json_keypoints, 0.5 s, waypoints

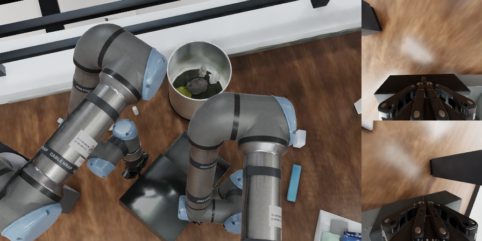R 178 -214 108, -57 23 -79, -78 14 61, 0. L 221 58 111, -27 -21 -94, 96 -17 -23, 1. Camera 121 -185 1597, 24 13 -96, 49 -87 0
{"right": {"points": [247.1, -241.4, 202.5, 186.3, -214.9, 102.0, 170.5, -212.1, 114.3]}, "left": {"points": [252.8, 83.8, 223.7, 230.8, 56.4, 108.5, 211.0, 60.0, 113.2]}}

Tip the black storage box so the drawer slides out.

{"right": {"points": [249.4, -243.7, 179.6, 200.2, -222.5, 71.7, 183.0, -221.0, 81.7]}, "left": {"points": [222.6, 73.8, 193.5, 216.7, 41.7, 77.6, 196.9, 43.7, 79.7]}}
